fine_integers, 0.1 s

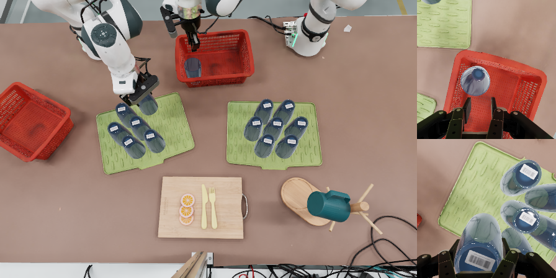R 385 -226 171, -2 3 -100, 73 -68 -4, 68. L 172 -29 223, -2 -3 -100, -94 -34 3, 37. Camera 891 64 1040, -35 -3 -93, 0 100 -3
38519,-22587,17057,-28461,-12368,56,6759,17182,-2912,22345,25387,-17873,0,3650

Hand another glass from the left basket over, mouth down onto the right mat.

38031,-23443,14356,-28775,-12618,49,2718,16971,-4283,20284,25619,-18224,-100,3634
